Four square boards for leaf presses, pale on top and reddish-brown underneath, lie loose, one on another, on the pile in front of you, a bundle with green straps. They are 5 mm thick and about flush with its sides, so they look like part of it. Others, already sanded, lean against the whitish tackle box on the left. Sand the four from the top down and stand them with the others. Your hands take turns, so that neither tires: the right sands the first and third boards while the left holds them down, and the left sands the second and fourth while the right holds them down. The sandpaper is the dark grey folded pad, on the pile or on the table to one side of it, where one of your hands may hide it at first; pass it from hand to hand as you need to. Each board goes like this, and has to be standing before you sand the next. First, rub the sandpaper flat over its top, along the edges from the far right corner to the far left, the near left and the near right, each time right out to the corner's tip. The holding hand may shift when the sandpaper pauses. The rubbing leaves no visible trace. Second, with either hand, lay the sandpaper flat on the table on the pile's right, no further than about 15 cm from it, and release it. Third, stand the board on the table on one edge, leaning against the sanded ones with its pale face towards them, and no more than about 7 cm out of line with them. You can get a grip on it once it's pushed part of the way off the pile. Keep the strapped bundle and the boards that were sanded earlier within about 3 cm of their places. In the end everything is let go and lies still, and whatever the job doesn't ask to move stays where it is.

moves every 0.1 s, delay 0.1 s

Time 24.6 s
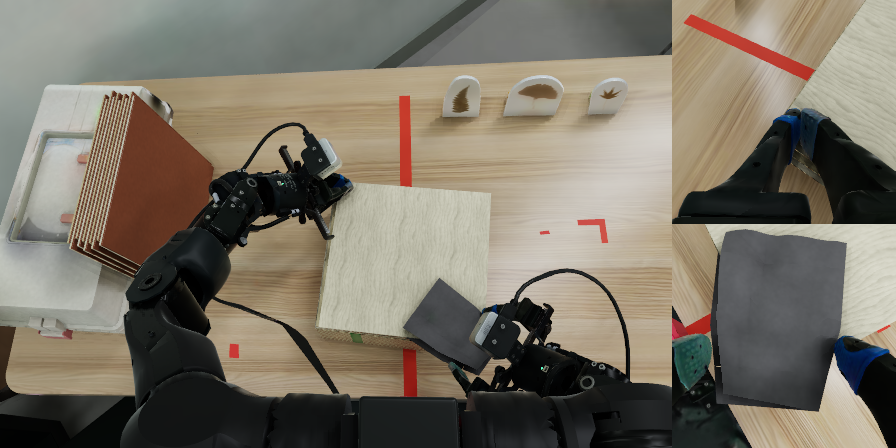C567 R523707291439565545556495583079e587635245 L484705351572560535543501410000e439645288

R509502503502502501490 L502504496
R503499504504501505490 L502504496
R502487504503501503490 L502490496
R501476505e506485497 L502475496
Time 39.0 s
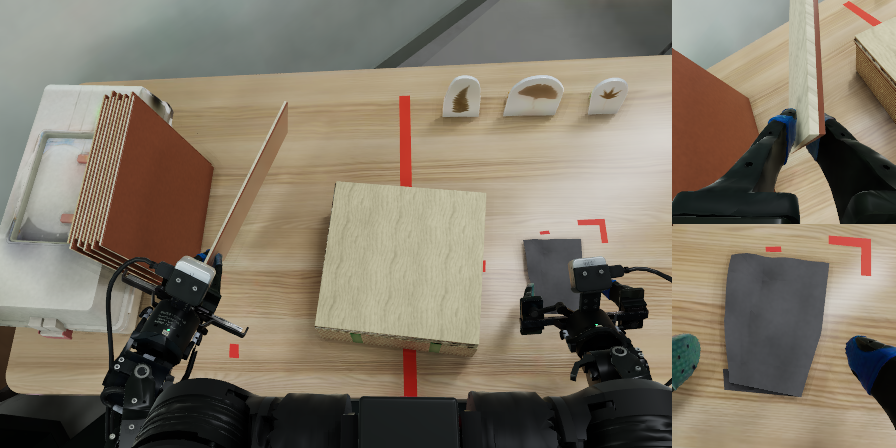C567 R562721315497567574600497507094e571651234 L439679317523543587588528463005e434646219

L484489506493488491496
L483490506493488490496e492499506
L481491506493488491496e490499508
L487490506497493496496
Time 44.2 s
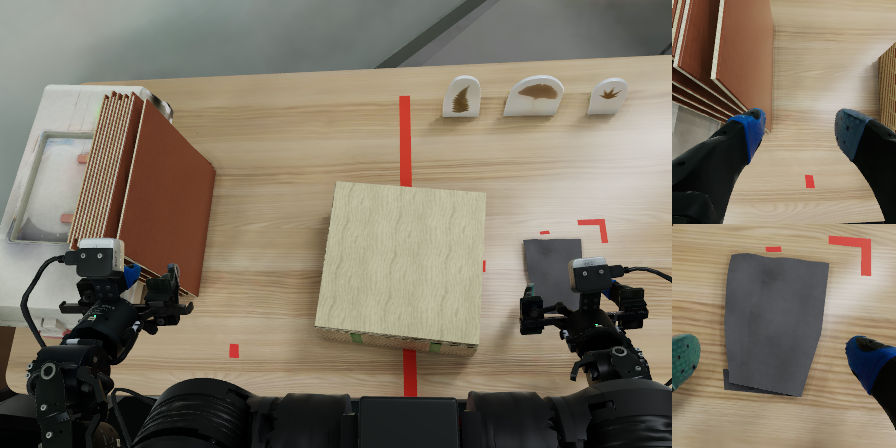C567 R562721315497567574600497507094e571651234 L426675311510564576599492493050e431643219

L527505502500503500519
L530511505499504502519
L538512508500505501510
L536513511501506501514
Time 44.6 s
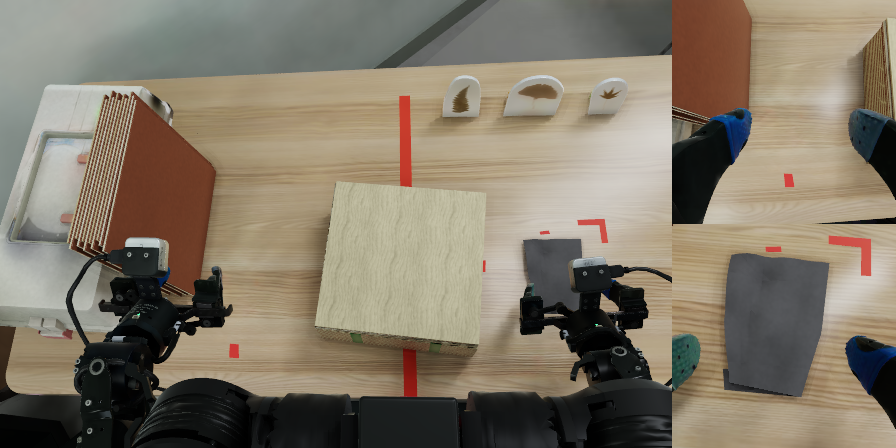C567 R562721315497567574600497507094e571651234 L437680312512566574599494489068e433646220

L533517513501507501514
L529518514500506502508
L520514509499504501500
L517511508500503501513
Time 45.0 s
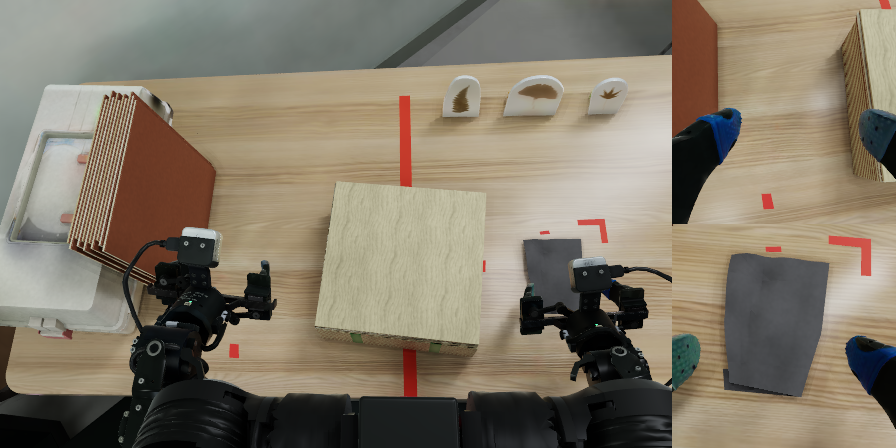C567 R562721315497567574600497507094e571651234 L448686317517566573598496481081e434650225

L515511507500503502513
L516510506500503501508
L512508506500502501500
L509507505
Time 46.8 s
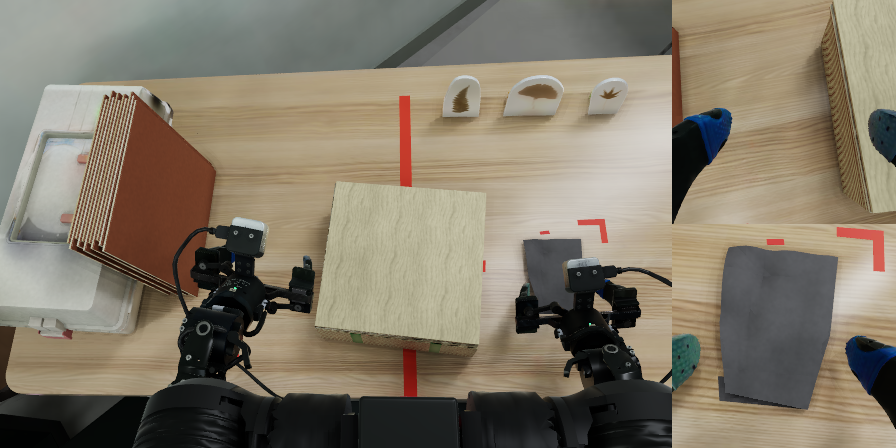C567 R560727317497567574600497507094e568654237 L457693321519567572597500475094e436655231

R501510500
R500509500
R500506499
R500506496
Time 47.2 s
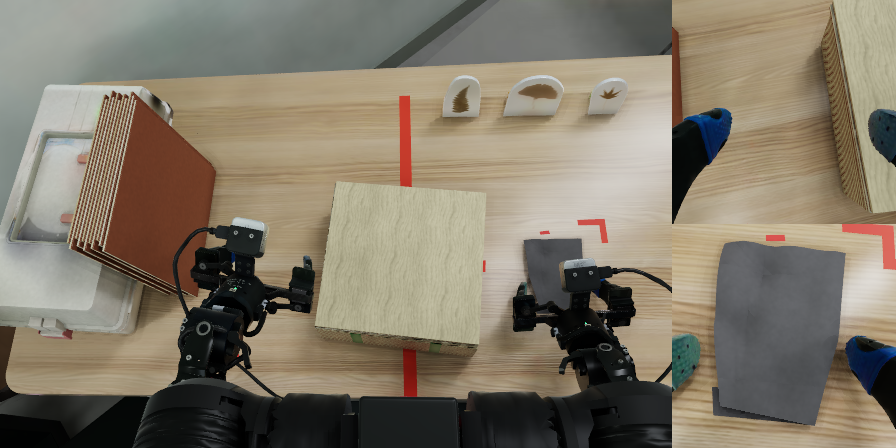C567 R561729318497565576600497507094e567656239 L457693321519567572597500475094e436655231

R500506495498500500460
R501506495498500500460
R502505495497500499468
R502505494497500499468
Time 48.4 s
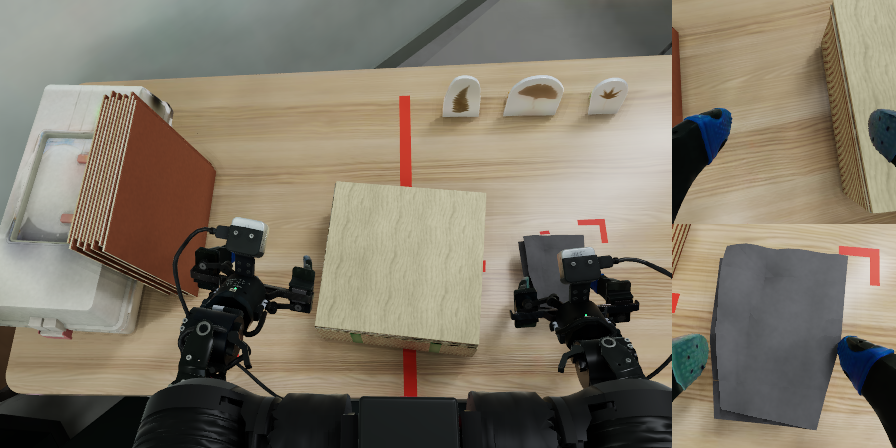C567 R558715317498569573600496507083e572651234 L457693321519567572597500475094e436655231

R493468507503499502490
R485473509503499502490
R477474511
R476474513503499501490
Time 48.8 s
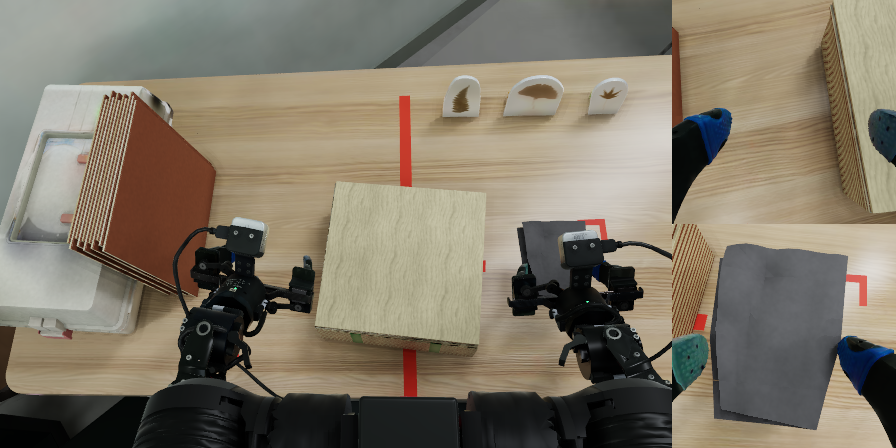C567 R554705319498569572600496506083e573650234 L457693321519567572597500475094e436655231

R471483516504499501490
R466492518503499501490e480520513
R460495520503499502490
R475495515503500502490
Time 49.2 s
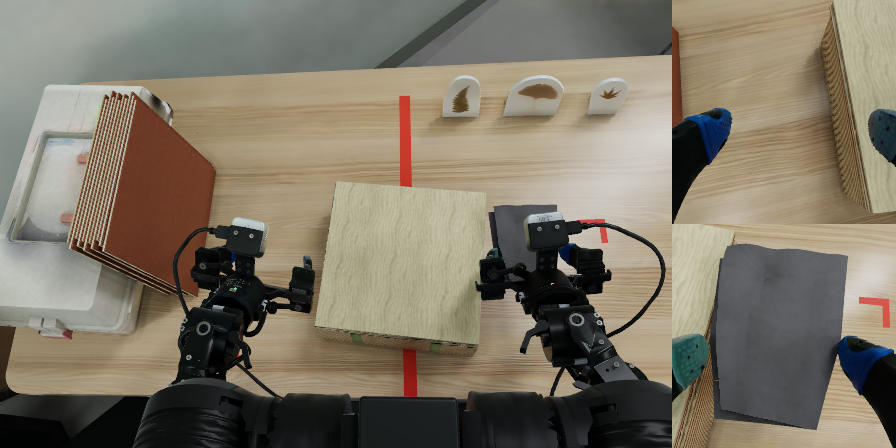C567 R541702324498568573600496506083e568654238 L457693321519567572597500475094e436655231

R476496514
R472497516
R462496519
R475497514e476511509
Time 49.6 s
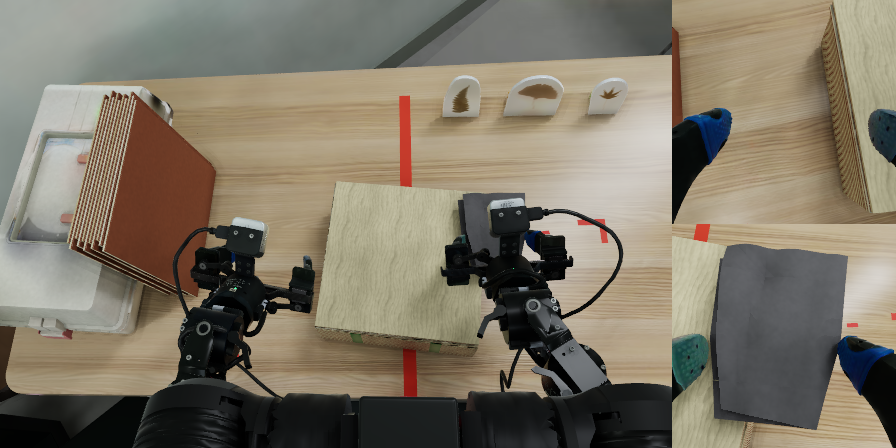C567 R531702329498568573600497506083e560660244 L457693321519567572597500475094e436655231

R475497514e473510508
R472498516
R466497518
R476496514
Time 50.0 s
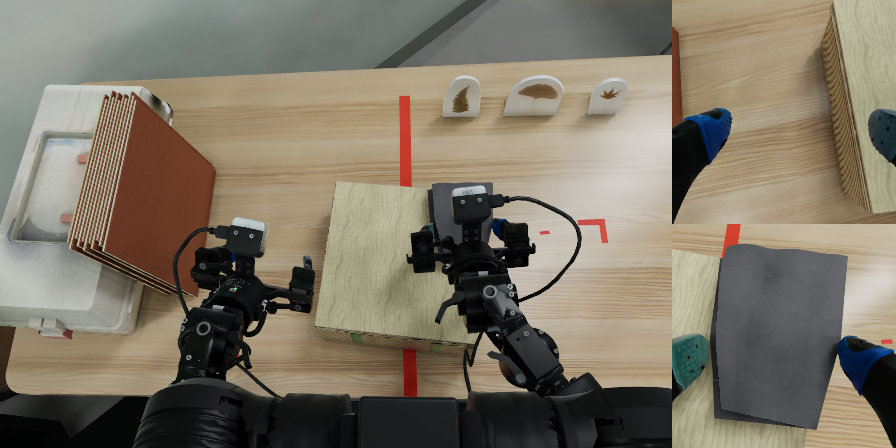C567 R520703335498568574600497506083e550664249 L457693321519567572597500475094e436655231

R476497514e476504512
R472498516e471503515
R463498518
R477497514
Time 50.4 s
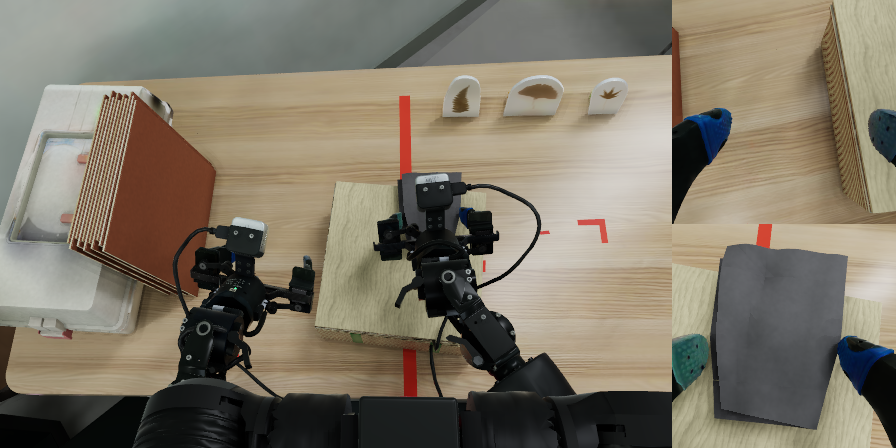C567 R509703339498568573600497506083e541665254 L457693321519567572597500475094e436655231

R483504511
R486512511
R489513507
R496510504
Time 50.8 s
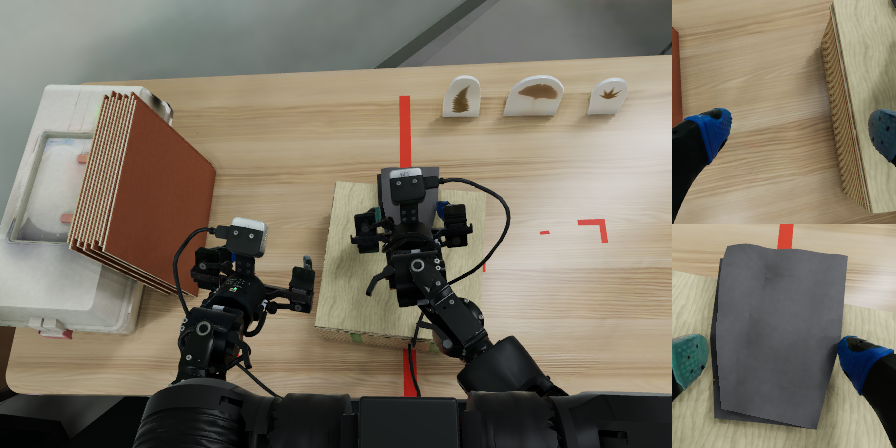C567 R502707342497567574600497506083e535664259 L457693321519567572597500475094e436655231

R500505502501501500514
R501503501500501500512
R502502500499500500510
R501502499
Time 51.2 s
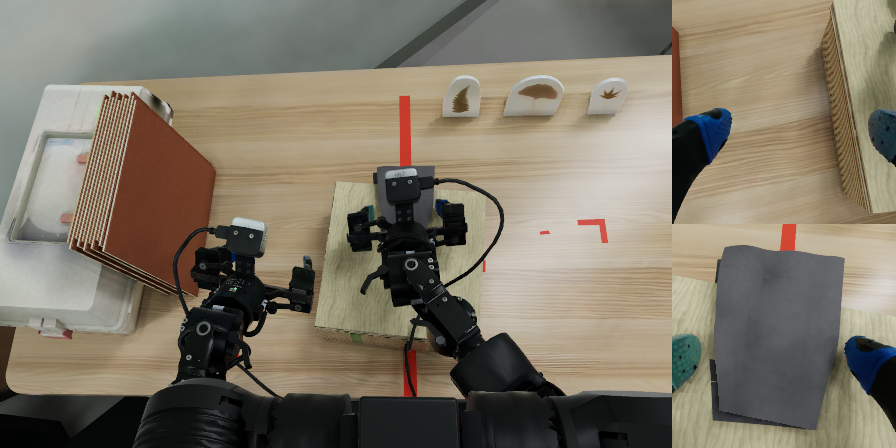C567 R503707344498566575600496506093e534664259 L457693321519567572597500475094e436655231

R500502499
hold
R500487499
R500471499
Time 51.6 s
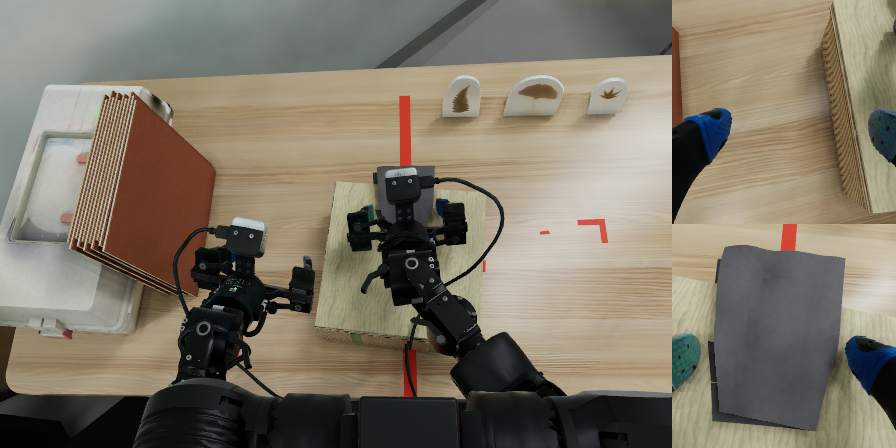C567 R503707343498569573600497506094e535664259 L457693321519567572597500475094e436655231

R500472502
R507481497504492502487
R518489487503485501487
R525492482502483500479
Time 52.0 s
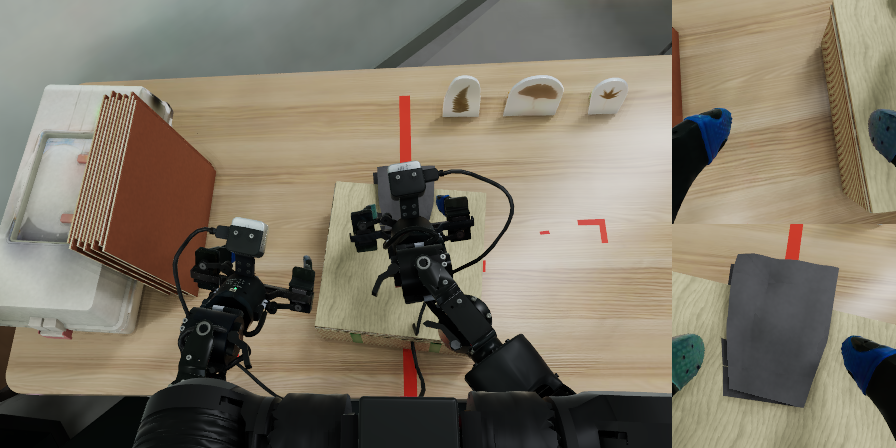C567 R506701339489569572598497517082e542664257 L457693321519567572597500475094e437656231

R522490482502482501485e547492484
R521489485503484501479e542490488 L514502506500499500500
R518489488503486501486 L527503512500496500500
R513490490502488502493 L533503513500496499500
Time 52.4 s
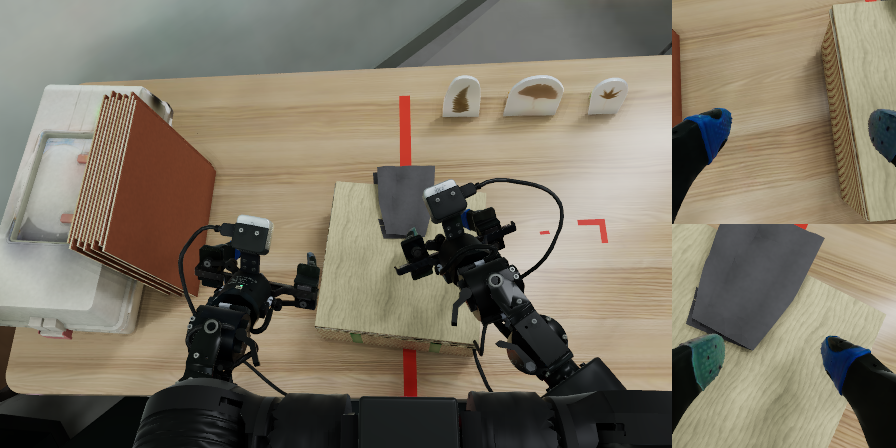C567 R514700331472569566592499540056e559661251 L462694324516566573598500478094e440658233

R514490490503488501485 L532503514500496499500
R516491489503487501486 L533504514499495499500
R515492489502488501492 L532504513499496498500
R515492489502488501485 L532504513499496498500
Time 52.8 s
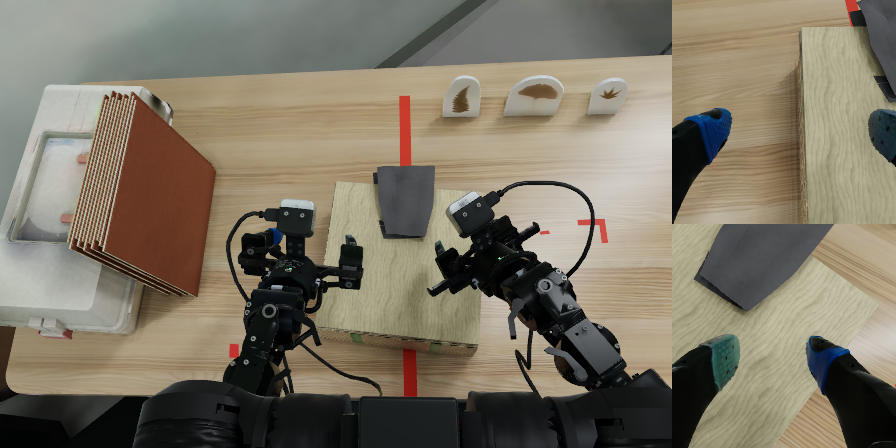C567 R520699326460569560583499556041e569655247 L475694329513566574599499484094e450663240

R514492488502487501486 L531505514499495499500
R514493489502488501493 L532504513499496499500
R513492489502488501485 L531505513499496500500e515504523
R514493488502488501486 L531506513499496500500e514502525
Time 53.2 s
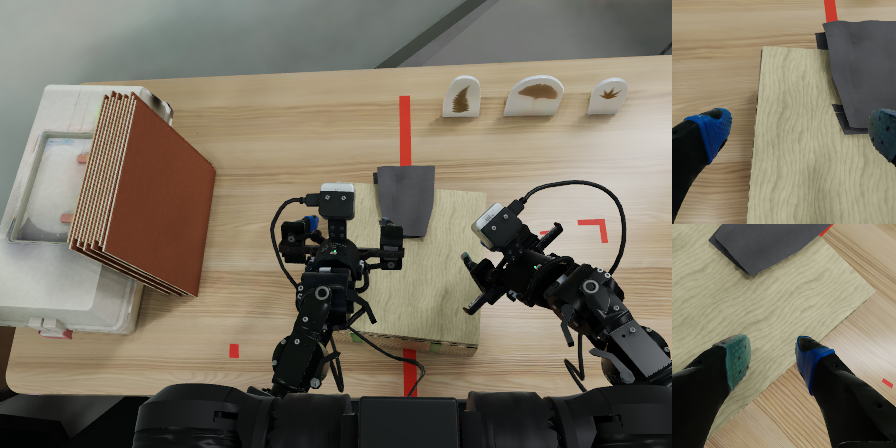C567 R526697320449568552571500570021e577649245 L487696335508566574600498492094e459666247

R514494490501489501493 L529505512499497500500
R509496494501493501500 L519503507
R507496497501495501485 L514502507500498500500
R506496495501494501485 L512503507500497500500
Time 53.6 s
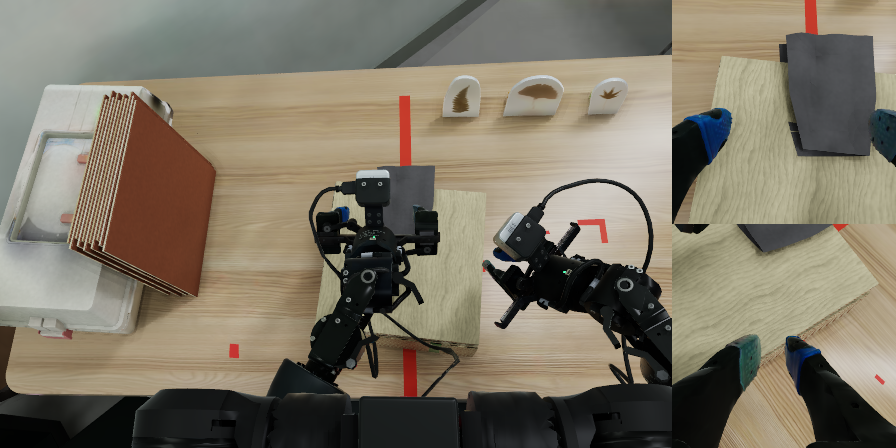C567 R530696317443568546563500578009e582644245 L496697338506567574600497495094e464666253

R507496496501495501500 L515503506e506499513
R505496496501496501500 L512503505500499500500e503499512
R504496498501496501500e508488504 L508503504500499501500
R503497499502497501500e508488506 L507503503
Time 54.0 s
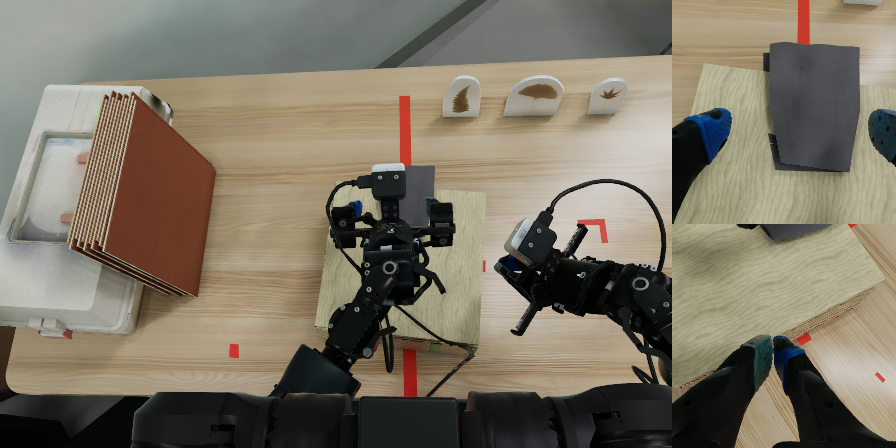C567 R533696314439568541557501582000e584640245 L501697341503567575600497498094e467665257

R502497499502497500500 L508502503499499500500
R501496499501497501500 L506501503
R501496499501497501500 L506501503500499500500
R501496500502497501500 L505502502
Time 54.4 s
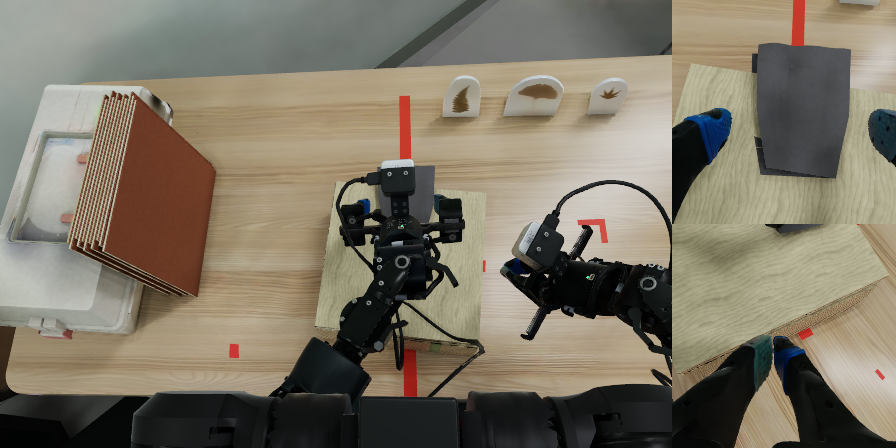C567 R534696313438568539554501584000e586637246 L504698342503567574600497500094e470665259

R499496501e504493505 L503501501
R499497502e504494505
R499497502
R498497503
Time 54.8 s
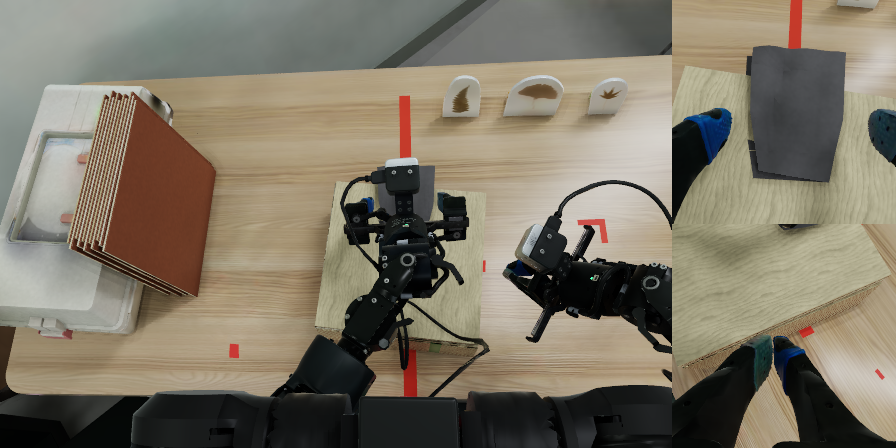C567 R534696312437568538552501585000e587635247 L505698342503567574600496500094e471665260

R498497503
R498497502
R499498501
hold
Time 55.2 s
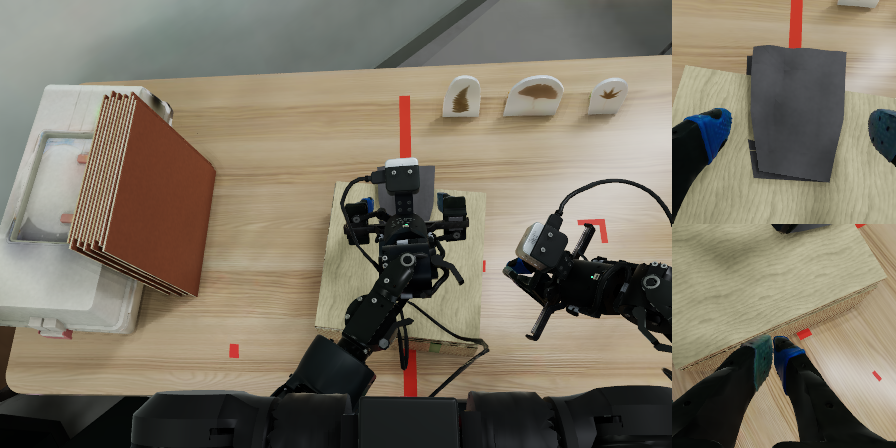C567 R534695313437567539552500585000e587635247 L504698342502567574600497500094e471665260

hold
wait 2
L500512500500498500500
L500524501
L500524499
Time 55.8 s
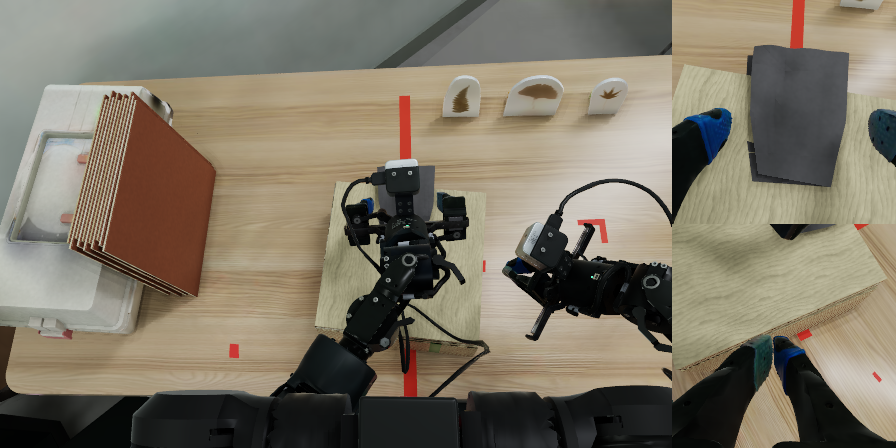C567 R534695313437567539552500585000e587635247 L505702343501566575600496501094e471664260

L499515499
L500509500
Re503494505 L501509500
Re503494505 L501506499
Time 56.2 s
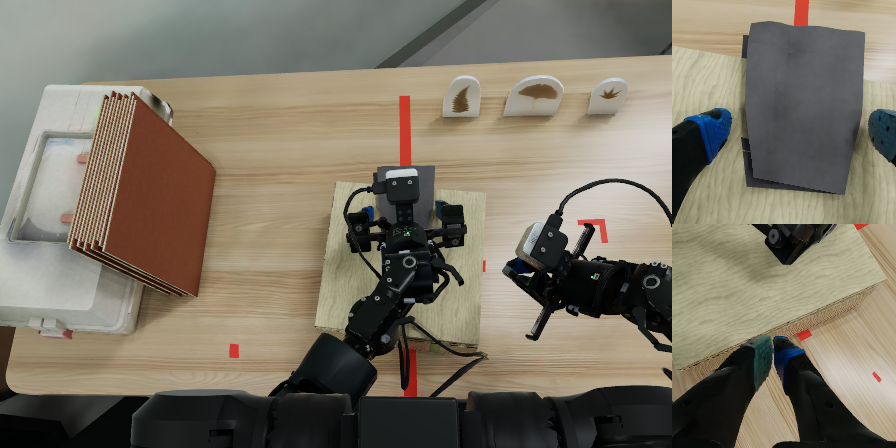C567 R534695313437567539552500585000e587635247 L504706343501566575600497502094e471664261

L500504499
L500503498499500499460
L500503498498499499460
L500503498499499499467
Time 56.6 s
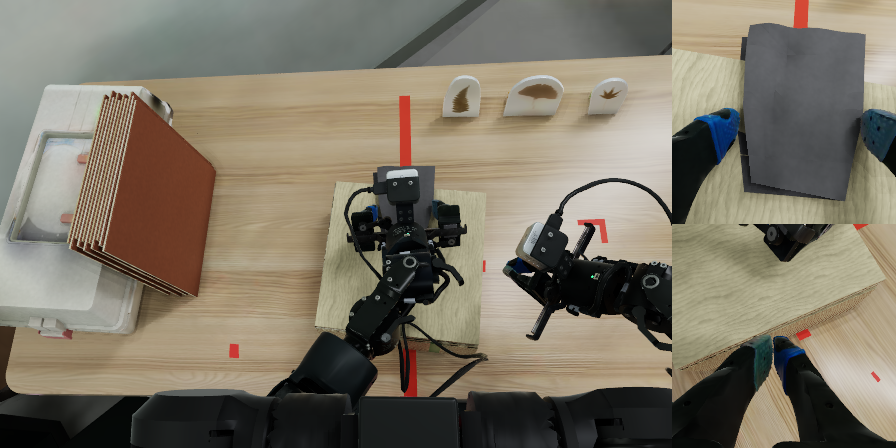C567 R534695313437567539552500585000e588634248 L504706343500566575600497502083e471664261

L501503498499500499467
L500502498499500500467
R492508505 L506488500498508500490
R484516510 L513475501498515500490
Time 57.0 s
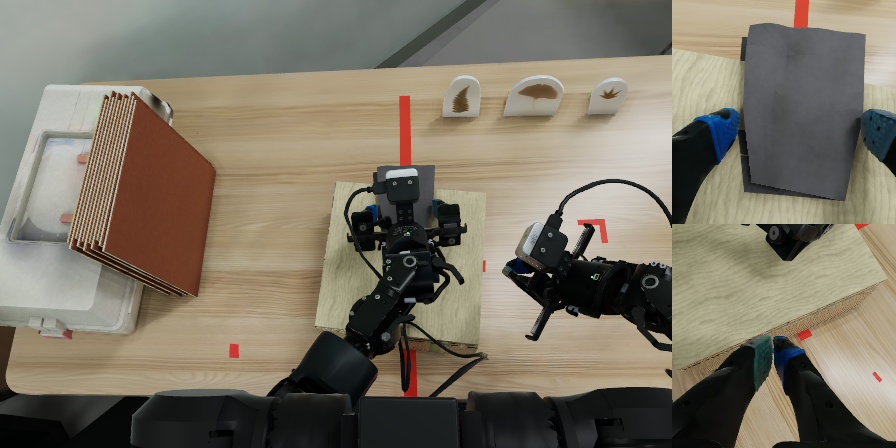C567 R533695314436566539552500585000e587636249 L505706343503568573600497499083e470664262

R486515508 L511474504501513500490
R487516509 L512482508503514500490
R484521512 L515493506502518500490
R487515507 L516497506501519500490
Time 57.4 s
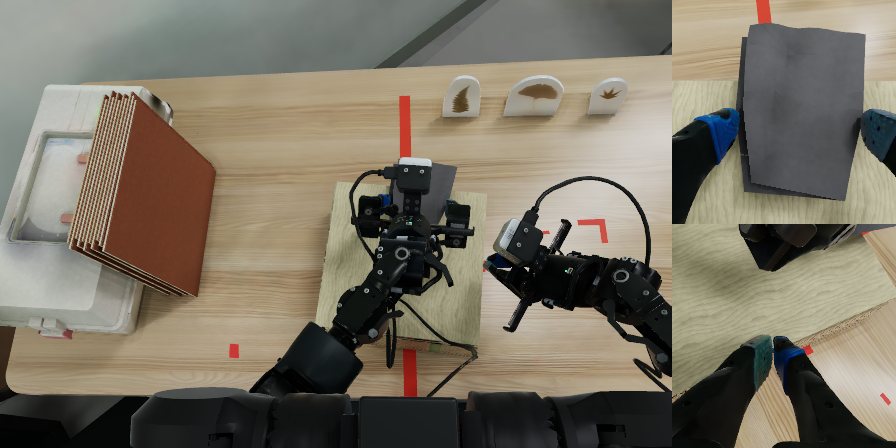C567 R526702318436566539552500585000e583642252 L511701343520569570597496476083e465664265

R497506502e500499508 L516498506501520500490
R503502501e505494506 L515499507501520500490e484493523
L514500507501519501490e485491525
L513499508502520502490
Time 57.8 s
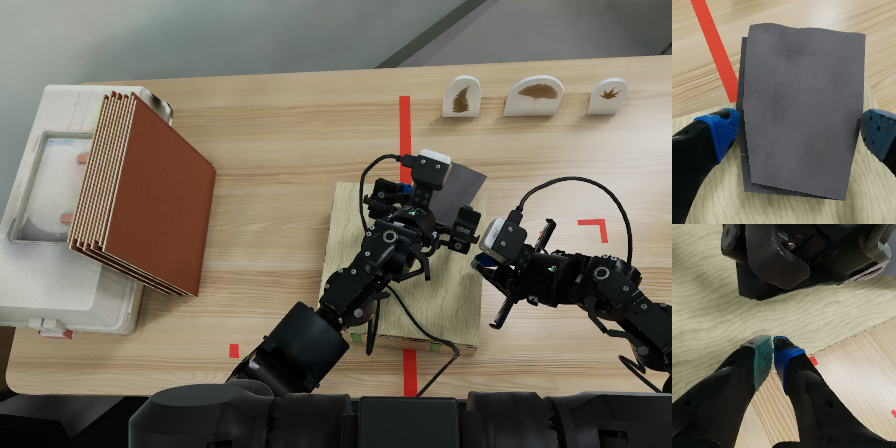C567 R525704318436566539552500586000e581644254 L518701343539570560586495450083e462662272

L516499506501520500490
L515499507501520500490
L515500507501520501490
L514499506501518500490
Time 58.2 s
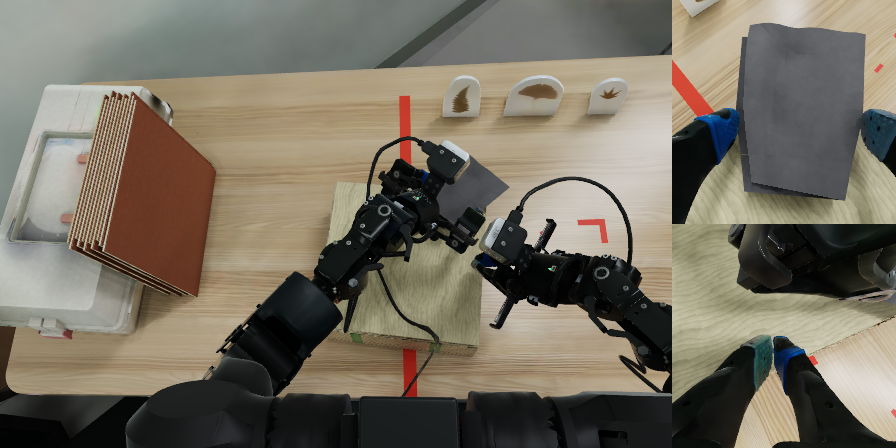C567 R525704318436567539552500585000e582644254 L524702344554571545568495426083e461658280

L514498504500515499490
Re503495505 L511499504500512500490e504486519
Re504494505 L507498504501507500490e501489514
L505498504502506500490
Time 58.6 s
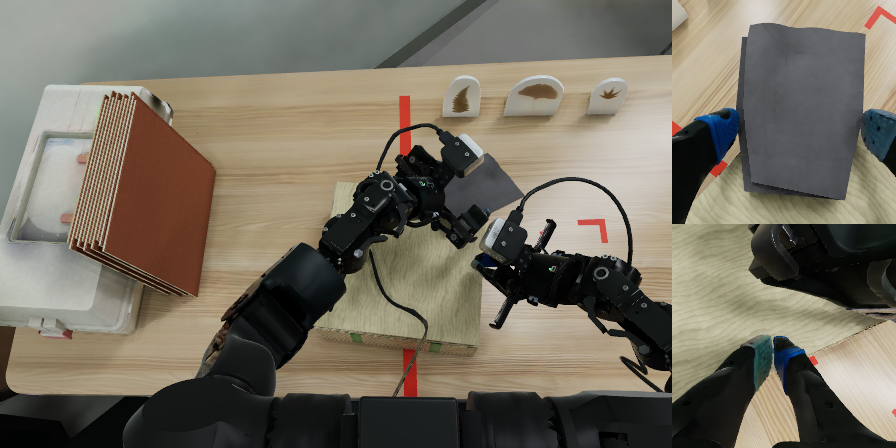C567 R525704318436567539552500586000e582643255 L529702345561571535554495416083e463653286

L507499503501508499490
L509498503500509500490
L509497504501509500490
L508497503501507499490
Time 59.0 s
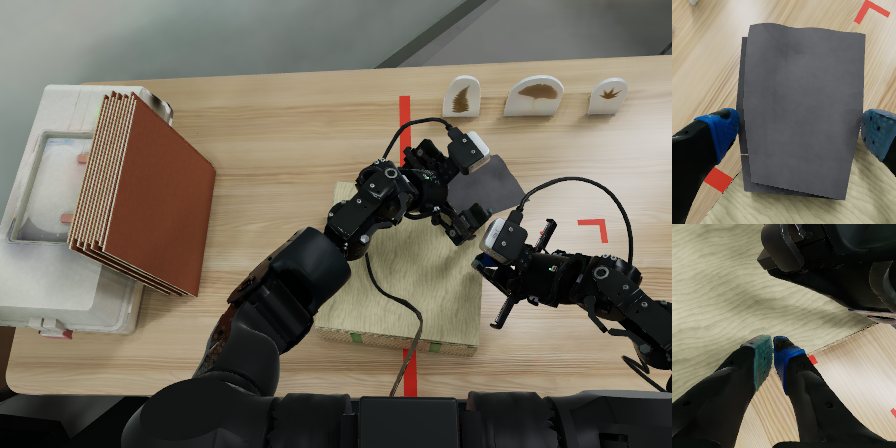C567 R525704318436567539552500585000e582643255 L531703345565571527544494410083e465650290

L503499502501503500490
L501499502
L502498502
L502498502
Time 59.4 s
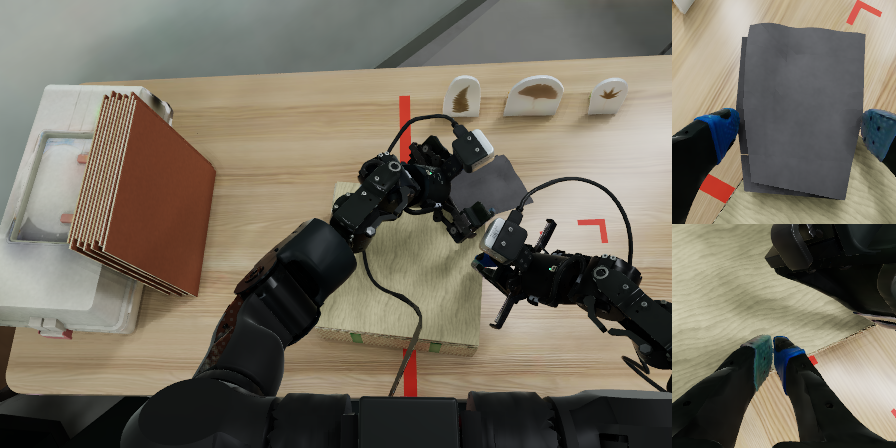C567 R525704318436567539552500585000e582643255 L532703345566571525542493409083e467649291

L502497502
L502497502
L502497501
L502498500
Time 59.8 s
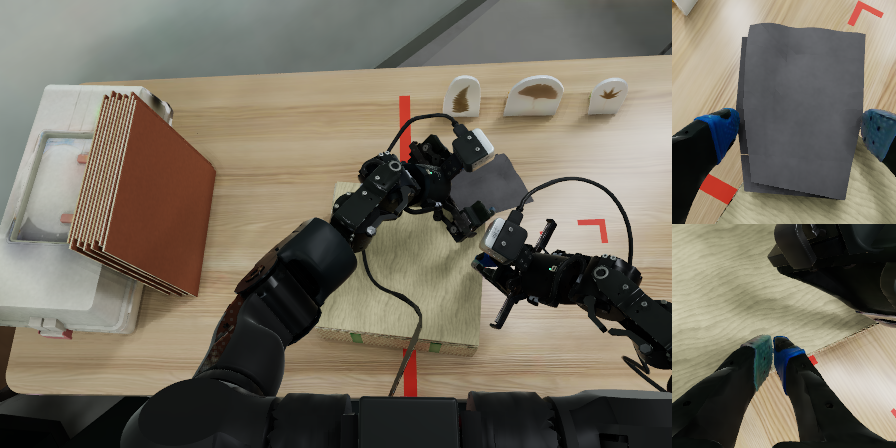C567 R525704318436567539552500585000e582643256 L532703346566571526542494409083e468649291

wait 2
R500506500 L500503500
R500510500 L500507500500499500490
R500511499 L499509500
R499508500 L498508500
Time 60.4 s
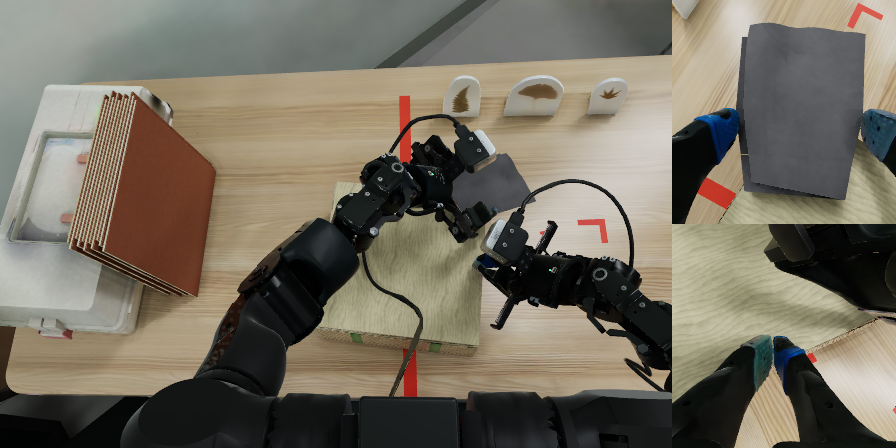C567 R526707318437567539553500585000e582644256 L533704346566570526542495409083e469648291

R500507500 L498506500
R499507499 L499505500
R499508499 L499505500
R499510498 L499505500
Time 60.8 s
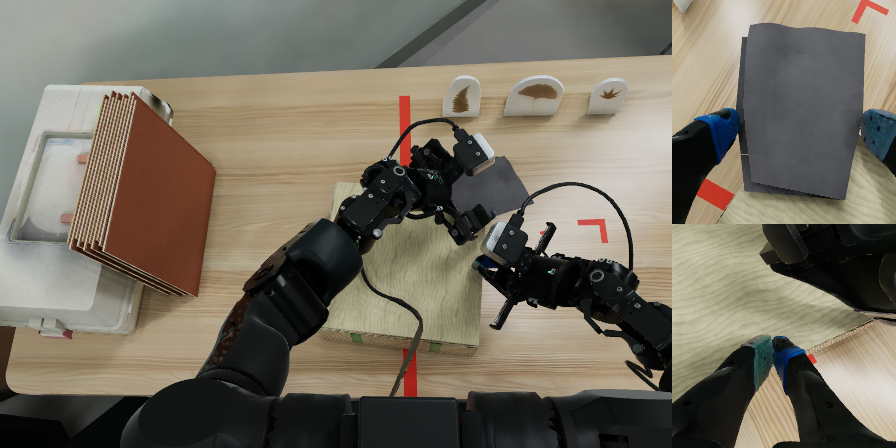C567 R526708319436565540553500585000e581645256 L533706346566570527542495409083e470648291

R500510496 L498504500
R501509495498499497500 L498503500
R502509494498499497500 L499502500
R502509494498499497500
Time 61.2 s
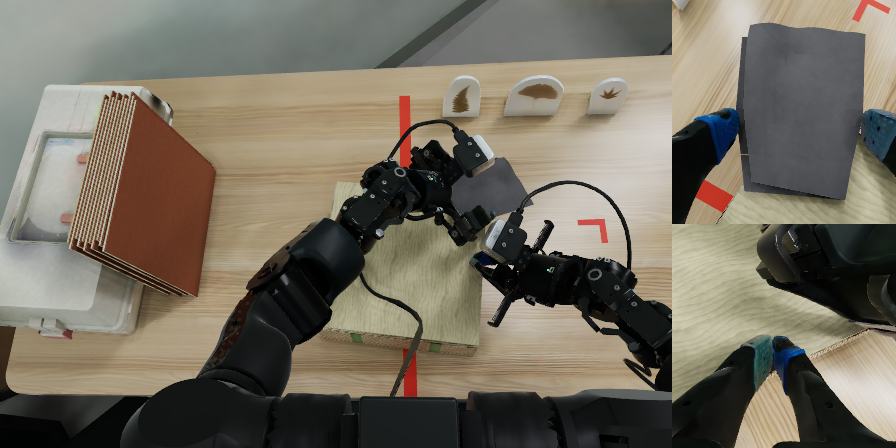C567 R525708320435564541553500585000e580645257 L533707346566570527542495410083e471648291

R502509494498499497500 Le496498503
R502509494497499497500 Le496498502
R502509494497499497500 L496502501
R502509494498500497500 L496501502
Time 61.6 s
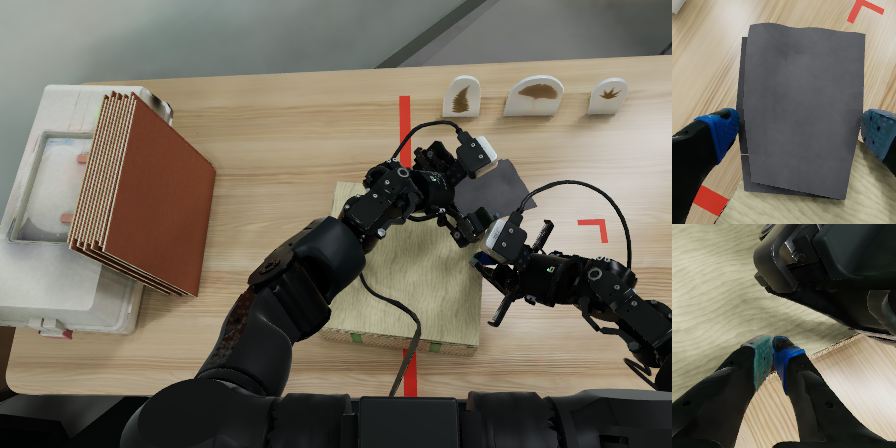C567 R525708320435564540552500585000e580645257 L533706345566570526541495409083e471647292

R502509494498500497500 L498500501
R502509494498500497500e501498502
R502509493498499497500
R502509493497499497500
